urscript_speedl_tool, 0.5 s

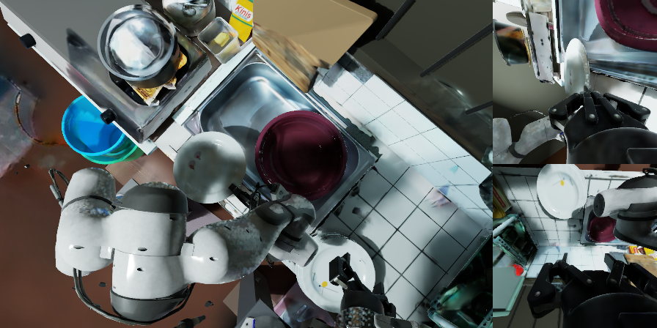R 249 694 -160, 33 87 37, -74 0 67, 89. L -47 1040 29, -65 51 56, 39 86 -33, 5. Camera 1082, 0 99 11, 100 0 0

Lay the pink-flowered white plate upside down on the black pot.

speedl(in_tool([0.000, 0.000, 0.000, 0.00, 0.00, 0.00]), a=5) # right
rq_move(0) # right
speedl(in_tool([0.097, -0.161, -0.093, -0.40, -0.62, -0.55]), a=5) # left
rq_move(254) # left
